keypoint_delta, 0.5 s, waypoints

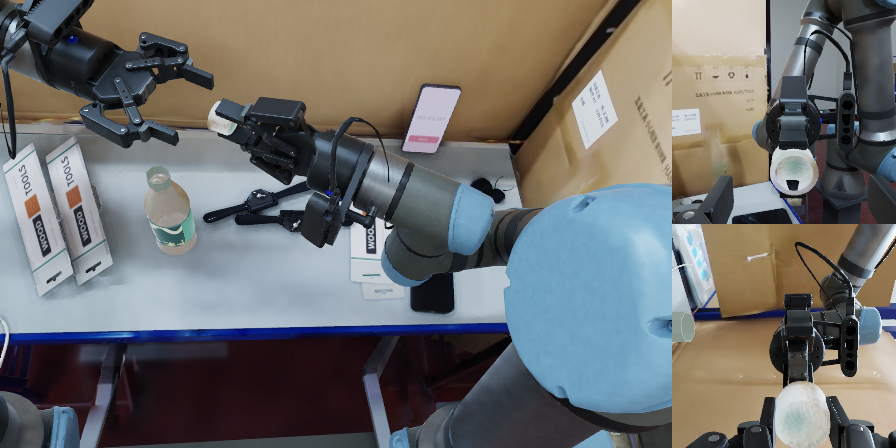R -50 498 372, -93 2 36, -2 -100 1, 36. L -88 498 382, 94 1 -34, -34 -1 -94, 87. Camera 825, 14 89 44, 99 -16 0

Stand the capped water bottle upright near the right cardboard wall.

R529469499507521486498593487 L471501414548553583467553595
